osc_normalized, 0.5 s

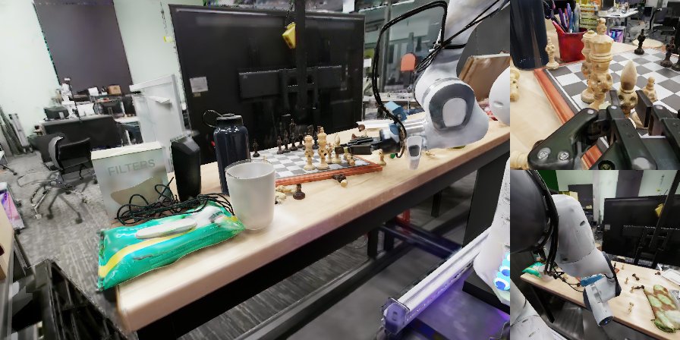R 424 -9 74, 77 61 -16, 62 -78 1, 24. Camera -70 582 273, 82 -48 -31, -53 -84 -9

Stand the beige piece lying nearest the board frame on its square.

[0.005, 0.010, -0.015, 0.000, 0.000, 0.000, 0.99]
